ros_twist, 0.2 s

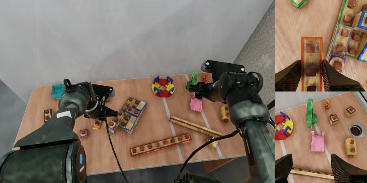R 273 -251 198, 50 -18 -85, -34 -94 0, 59. L 283 152 86, 18 -6 -98, -29 -96 1, 31. Camera -31 33 657, 59 -6 -80, -10 -100 0

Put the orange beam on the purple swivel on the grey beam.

right_twist: {linear: {x: 0.000, y: 0.000, z: 0.000}, angular: {x: 0.00, y: 0.00, z: 0.00}}
right_gripper: {position: 0.059}
left_twist: {linear: {x: -0.070, y: -0.066, z: -0.011}, angular: {x: -0.04, y: -0.06, z: -0.63}}
left_gripper: {position: 0.000}
